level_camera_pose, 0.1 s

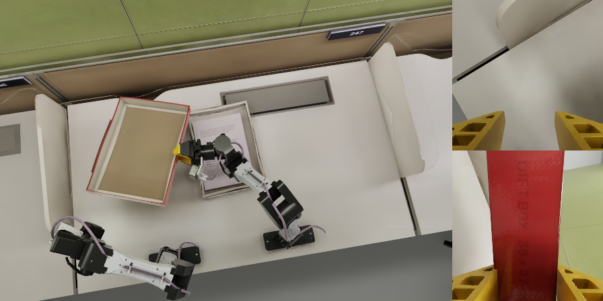R -174 1193 256, -100 4 -7, -5 -98 18, 41. L -459 1142 -25, -46 86 21, 38 -3 92, 39. Camera 1431, 0 98 22, 100 0 0
R457798314400504493495402518041 L385786244454586521538497592039

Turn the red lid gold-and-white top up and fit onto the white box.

R464782317400503493495412547000 L385786237453587512525500597040
